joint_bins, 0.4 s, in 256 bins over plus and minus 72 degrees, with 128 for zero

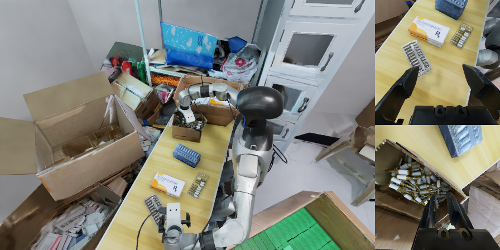R joints -82 -54 81 40 2 -34 70, 343 -187 134, 6 9 -99, 72 69 10, 16. L joints 1 78 -2 27 -36 -15 -83, 214 285 115, 24 -68 -69, -94 -35 2, 82. Camera 92 515 920, 21 -65 -74, -95 -31 0

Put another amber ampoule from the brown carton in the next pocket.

128 128 128 127 128 129 128 53 128 128 128 128 128 128 128 255
